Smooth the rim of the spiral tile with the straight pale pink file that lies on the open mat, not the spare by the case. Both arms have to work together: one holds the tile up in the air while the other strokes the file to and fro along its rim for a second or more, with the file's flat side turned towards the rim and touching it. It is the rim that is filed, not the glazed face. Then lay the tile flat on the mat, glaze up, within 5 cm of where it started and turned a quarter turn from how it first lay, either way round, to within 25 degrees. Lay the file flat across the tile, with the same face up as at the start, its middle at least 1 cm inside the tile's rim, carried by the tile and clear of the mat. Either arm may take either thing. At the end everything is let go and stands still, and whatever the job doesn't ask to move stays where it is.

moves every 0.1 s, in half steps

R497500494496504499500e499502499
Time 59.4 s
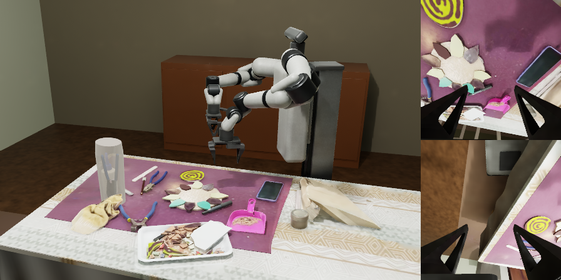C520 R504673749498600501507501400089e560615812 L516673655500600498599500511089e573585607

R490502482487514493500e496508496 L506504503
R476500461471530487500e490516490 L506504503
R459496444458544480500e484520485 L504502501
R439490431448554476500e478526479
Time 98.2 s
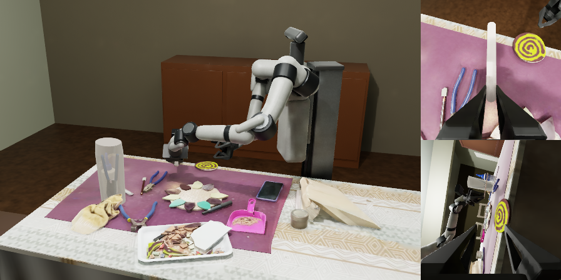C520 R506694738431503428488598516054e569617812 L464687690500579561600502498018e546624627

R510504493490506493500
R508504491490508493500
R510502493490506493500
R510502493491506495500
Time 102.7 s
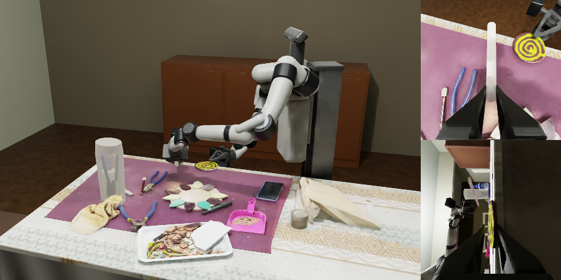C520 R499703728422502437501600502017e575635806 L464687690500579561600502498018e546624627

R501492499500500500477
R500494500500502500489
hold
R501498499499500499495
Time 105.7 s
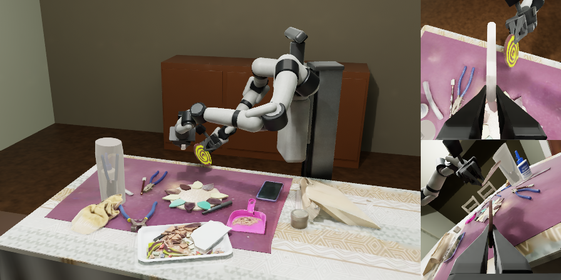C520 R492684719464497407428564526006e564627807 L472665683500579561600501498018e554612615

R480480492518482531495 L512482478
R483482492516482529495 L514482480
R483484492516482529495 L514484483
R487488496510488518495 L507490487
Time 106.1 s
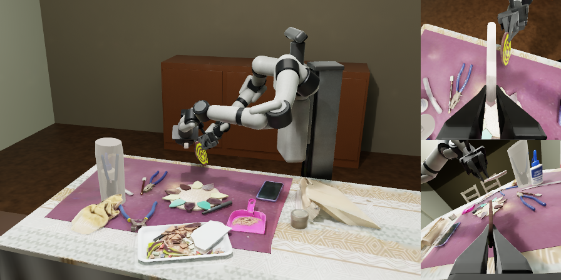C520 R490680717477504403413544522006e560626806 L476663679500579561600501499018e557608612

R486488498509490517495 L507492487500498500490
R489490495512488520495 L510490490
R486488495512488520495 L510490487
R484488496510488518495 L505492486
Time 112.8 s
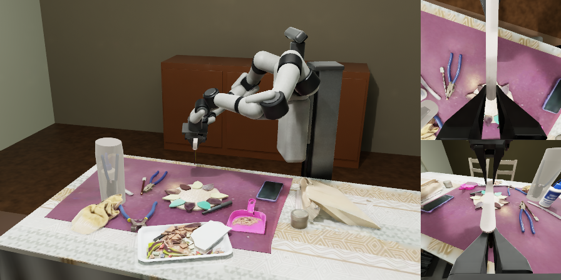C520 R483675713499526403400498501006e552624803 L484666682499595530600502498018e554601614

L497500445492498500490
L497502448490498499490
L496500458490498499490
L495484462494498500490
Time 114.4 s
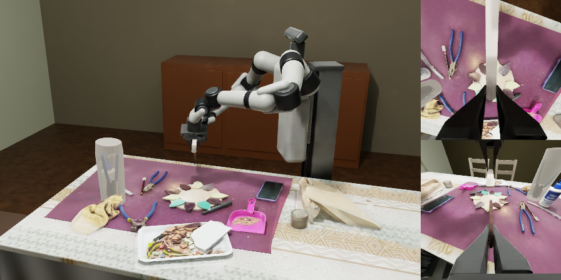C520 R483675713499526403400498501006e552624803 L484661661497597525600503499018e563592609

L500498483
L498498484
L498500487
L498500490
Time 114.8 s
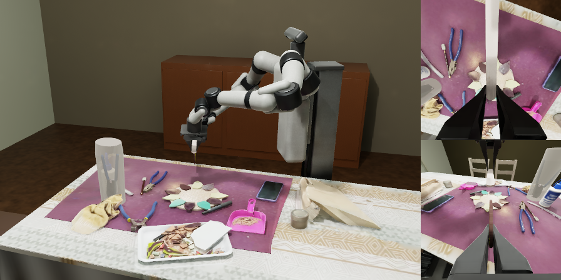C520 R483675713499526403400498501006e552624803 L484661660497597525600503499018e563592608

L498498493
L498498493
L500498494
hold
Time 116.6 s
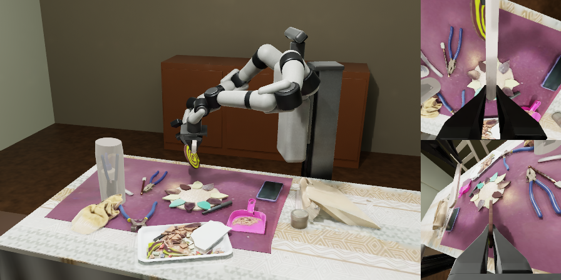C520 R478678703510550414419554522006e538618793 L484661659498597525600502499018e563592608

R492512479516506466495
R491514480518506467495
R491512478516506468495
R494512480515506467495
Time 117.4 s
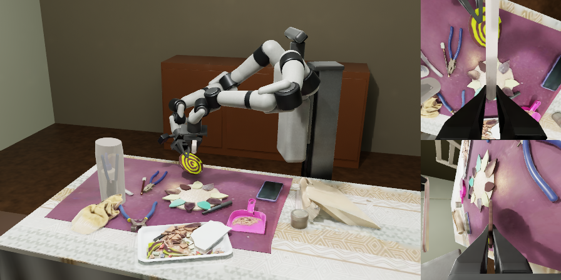C520 R475685697528559424454578543006e524617770 L484661659498597525600502499018e563592608

R500506489508502483495
R500512494511504477495
R500512494509504479495
R501506490505502486495
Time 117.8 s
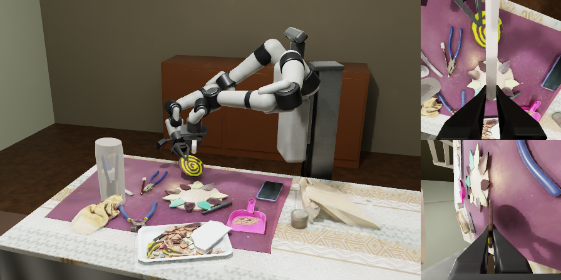C520 R474687697534559427466580549006e520614760 L484661659498597525600502499018e563592608

R500506492504502490495
R501510499504502490495
R503510500504500490495
R501508499503500494495e494486469
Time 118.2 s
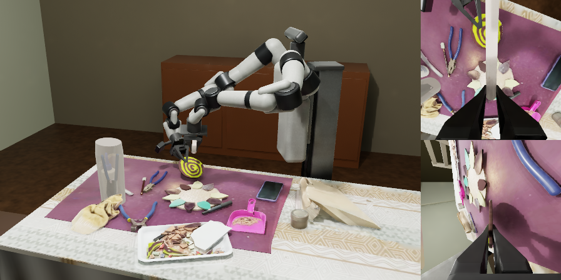C520 R474689696537559428471581552006e518613753 L484661659498597525600502499018e563592608

R503504494
R503506497
R503512503
R504514504501500499517
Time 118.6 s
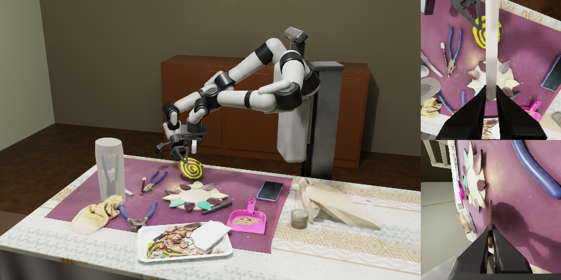C520 R474690696537559429471580552007e518612751 L484661659498597525600502499018e563592608

R504510501499500499517
R503510503500500497537
R504514504500500497525e500496486
R506514500501500499535
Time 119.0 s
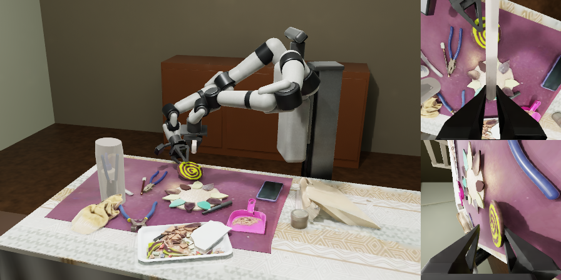C520 R474692696537559428471581551049e518612749 L484661659498597525600502499018e563592608

R506510500501500499525
R504510501501500499536
R504512504501500499525
R504510504501500499513
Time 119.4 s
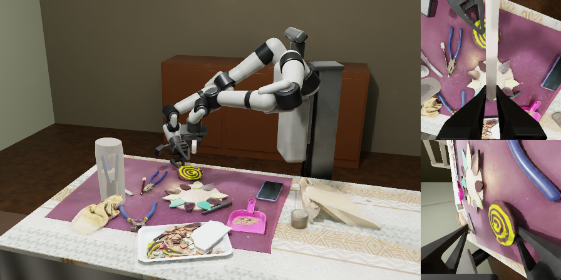C520 R473692696537559428470581551089e518612748 L484661659498597525600502499018e563592608

R504508504
R504508504
R506506503
R506506503
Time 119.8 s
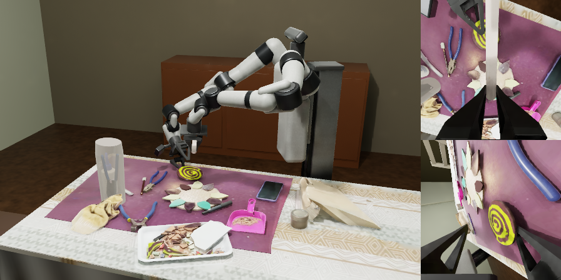C520 R473692695537559428471581551090e518612748 L484661659498597525600502499018e563592608

R504506504
R504506504
R503504503
hold
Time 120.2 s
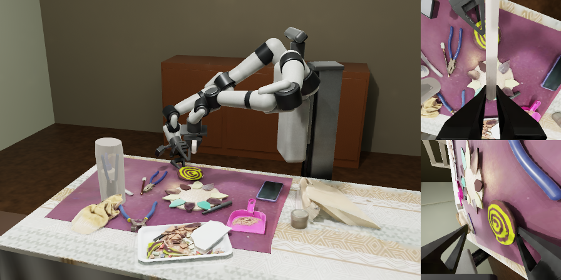C520 R474693695537559428471581551090e518612748 L484661659498597525600502499018e563592608

hold
hold
R495500509 L497504503500504500490
R493500516 L496510507
R491498516 L495512509500506500490
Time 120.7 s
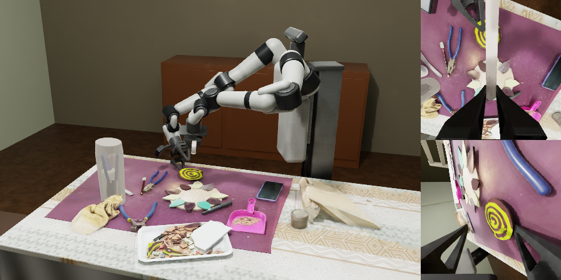C520 R473694698538560429471580552090e518612747 L483661659499597525600502499018e563592609

R488496513 L496514513500508500490
R490498513 L496514510500508500490
R495498509 L497516511500508500490
R496492513 L497516511500508500490
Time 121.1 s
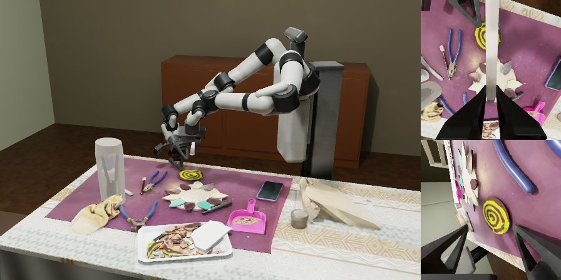C520 R472694702538559429471580552090e518612748 L482663661499597525600502495018e561594609

R500484514 L499516513500508500490
R499480518 L497518511500508500490
R489478529 L499518513499508499490
R492478526 L500518511499508499490
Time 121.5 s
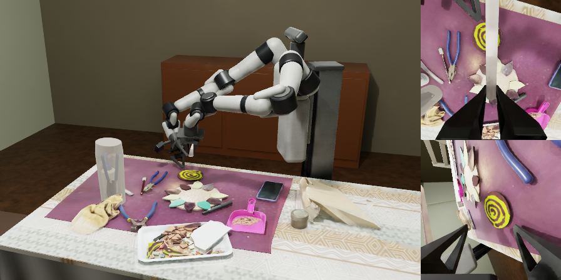C520 R473691705538558428473581551090e518610752 L481665662500597525600502491018e560596610

R496478521 L500516514500510500490
R496478524 L499518510500508500490
R498480526 L500518511500508500490
R498488517 L502514510500506500490
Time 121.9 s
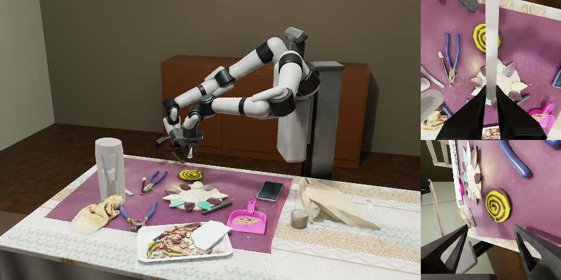C520 R473688709538558428472581551090e519608758 L480667663501597525599502487018e559598611

R499488516 L502512510499506499490
R502486513 L500514508499506499490
R499486516 L502512510500506500490
R499488516 L502512510500506500490
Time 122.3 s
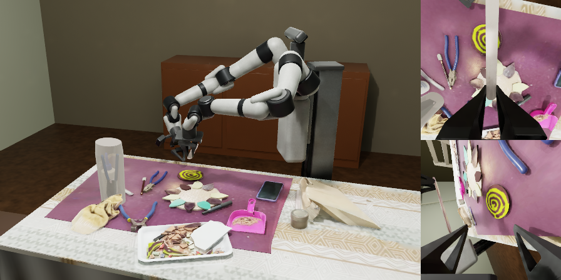C520 R474686711538558428472581551090e519608761 L480669664502597525599502485018e558599611

R500488514 L500512508500506500490
R499486513 L500512508500506500490
R497488511 L502512507
R499490510 L502512507499506499490
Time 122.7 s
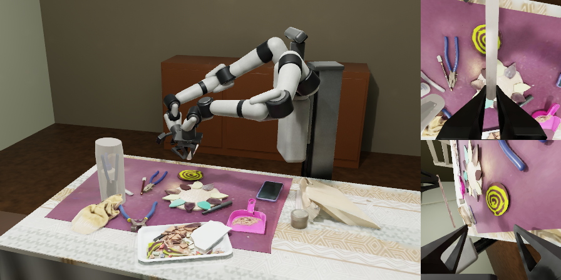C520 R474685713538558428472581551090e520607764 L479670665502597525598502483018e557600612

R500490508 L502512507
R500490508 L503510508
R500490508 L502510507
R500490508 L502510507500506500490
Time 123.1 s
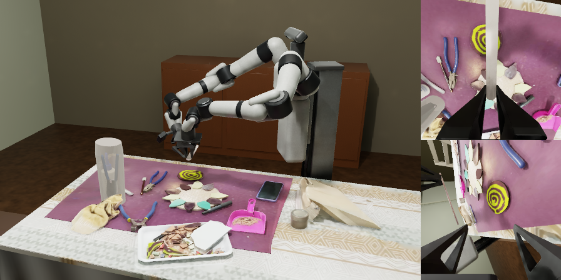C520 R475683715538558428472581551090e520606766 L479670665503597525598502481018e556600612

R499492507 L503510506
R499492507 L503510506
R500490506 L500510506
R500490508 L500510508
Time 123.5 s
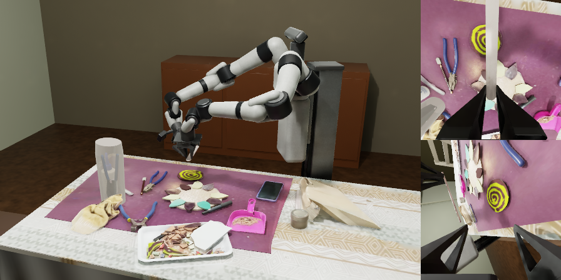C520 R475683716538558428472581551090e521605767 L479671666503597525598502480018e556601613

R500490508e501484501 L502510507500506500490
R500490508e501484501 L502510507500506500490
R493490507 L503510506
R493492504 L503508506
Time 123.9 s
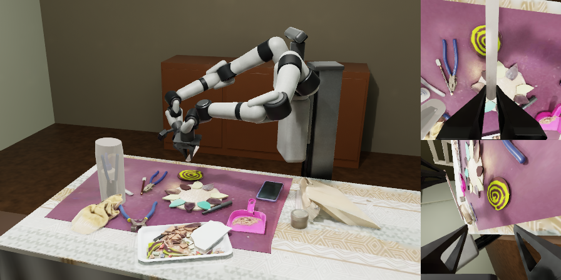C520 R476682717538559429472581551090e521604768 L479672666504597525598502479018e556602613

R496496502 L503506506
R496496502 L503506506
R496496502 L502506504
R496496502 L503506503
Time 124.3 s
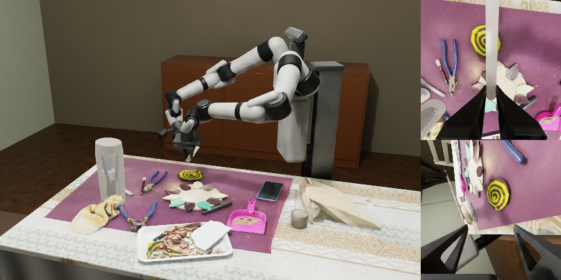C520 R475681718538559429472581551090e521604768 L479672667504597525598502478018e555602613

R496496502 L503504503
hold
hold
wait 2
L486522517500512500490
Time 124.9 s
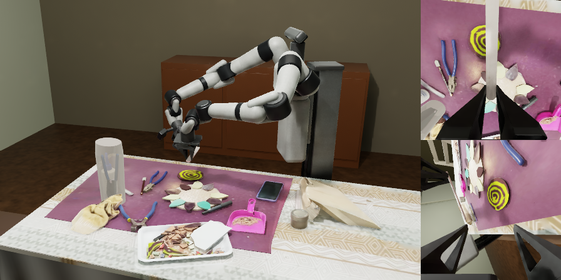C520 R475681718538559429471581551090e521603768 L479673667504597525598502478018e555602613

L475544532500522500490
L481542534503518497490
L481540534503520497490
L473548532501524499490
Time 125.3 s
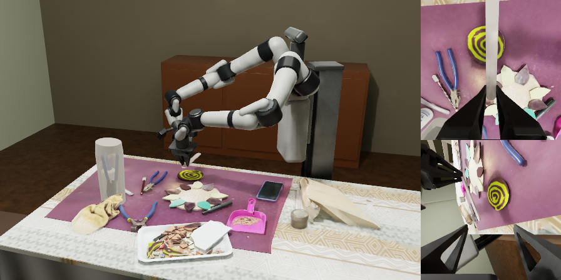C520 R475681718538559429471581551090e521603768 L474683673509597523592500461018e548610620

L479532525503516500490
L482530527503516500490
L475536523501522501490
L479524519501514501490
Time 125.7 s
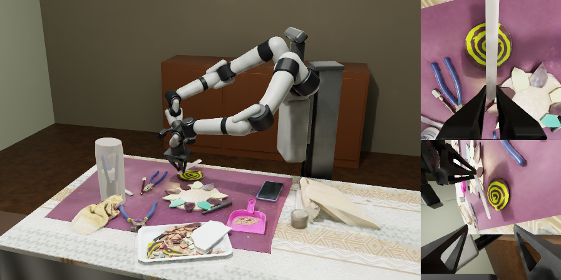C520 R475681718538559429471581551090e521603768 L470691677513597523586501449018e543616627

L489524523503516500490
L485526513501520499490
L485524510501516499490e474504536
L492520514503510500490e481500529
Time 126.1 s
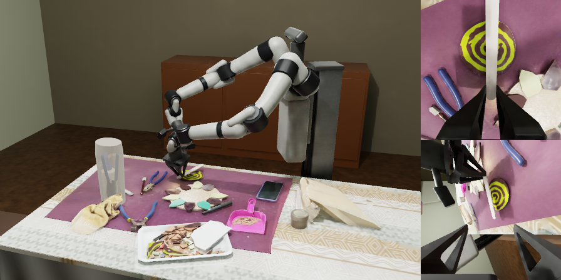C520 R475681718538559429471581551090e521603768 L470698680518596522579499439018e539619634

L492516509501508501490
L487510505502506504490
L487508505
L487506505503500503490
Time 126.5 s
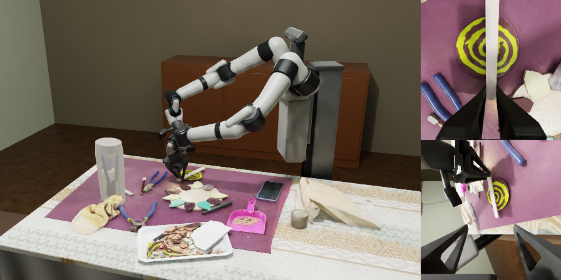C520 R475681718538559429471581551090e521603768 L469701680518596520576499435018e537620637

L489502503
L492502503
L492504500
L493506499
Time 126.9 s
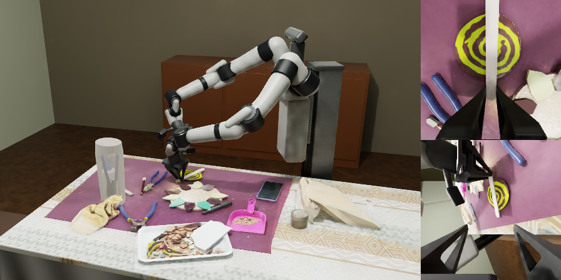C520 R475681718538559429471581551090e521603768 L469702680519596520575499434018e536620638

L493506502
L493502502e494494506
L494502500e496492504
L496500499
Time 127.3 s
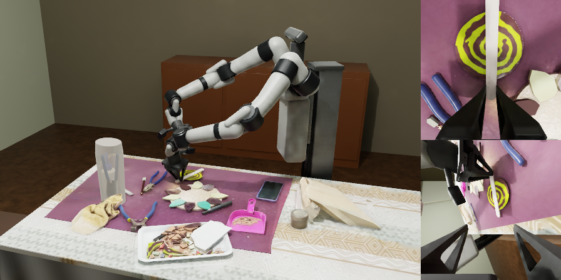C520 R475681718538559429471581551090e521603768 L468703681518596521575500434018e536620639

hold
hold
hold
hold
hold
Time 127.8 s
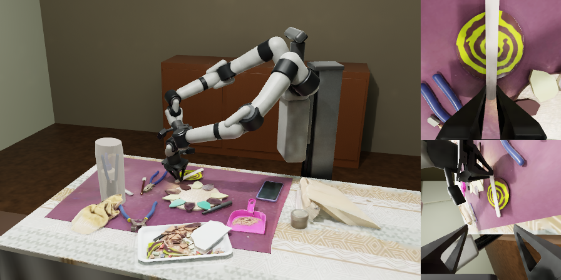C520 R475681718538559429471581551090e521603768 L468703681517596521576501435018e536620639

L500500500500500500514
hold
L500500500500500500512
L499498501
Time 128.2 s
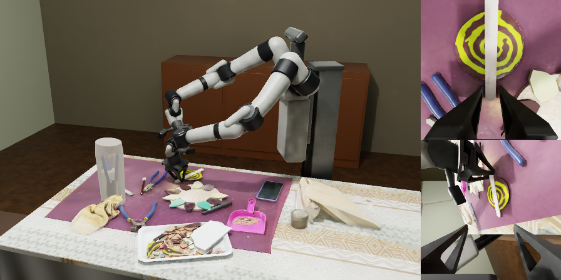C520 R475681718538559429471581551090e521603768 L468703681517596521576500435031e536619639

L499486501
L497474500
L498444490499488499500
L495412479497474500500
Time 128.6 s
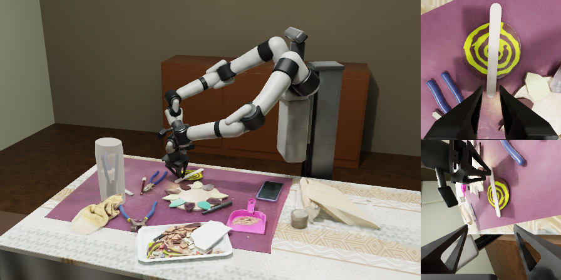C520 R475681718538559429471581551090e521603768 L468696682516596524580501440032e538617635

L492406451496470502500
L494420428497470500500
L500452434497476497500
L500474453496486499500
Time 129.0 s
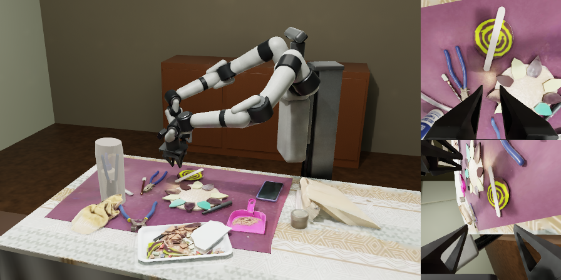C520 R475681718538559429471581551090e521603768 L466682670510596525590502457032e542607625

L501482476499492499500e507478490
L500482486501494499500e504480493
L495484482499494501500
L494490478499492501500
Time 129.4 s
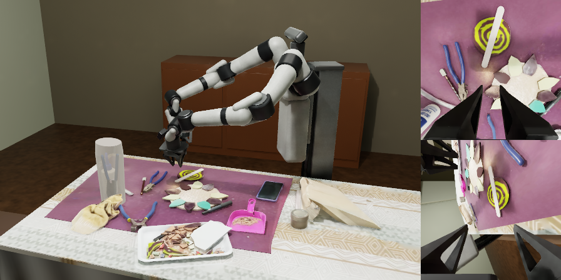C520 R475681718538559429471581551090e521603768 L466680667510596526592501460032e543605624

L498492484
L497490492500496500500
L497490492
L497488492500496500500
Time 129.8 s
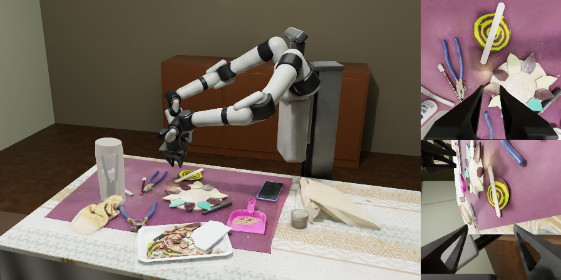C520 R475681718538559429471581551090e521603768 L467680665510596526593500463032e544604623

L497488492
L497490494
L497490500
L497492500
L497492500
L497492500
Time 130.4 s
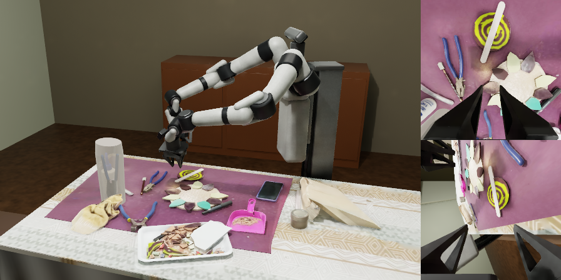C520 R475681718538559429471581551090e521603768 L466680664510596526593500464032e544604623

L497492500
L499494501
L501496501
hold
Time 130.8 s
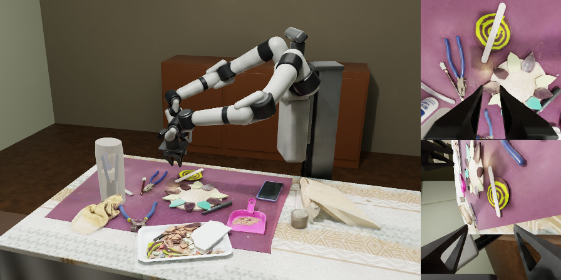C520 R475681718538559429471581551090e521603768 L466679664509596526593501464032e544604623

hold
hold
hold
hold
